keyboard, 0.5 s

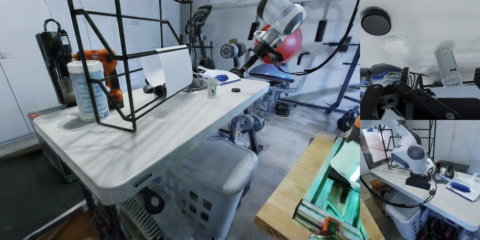R 301 177 905, -62 78 8, -30 -14 -94, 88. Camera 296, -1 43 90, 100 2 0

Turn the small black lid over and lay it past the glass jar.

> d23 f31 w39 i4 q9 j8
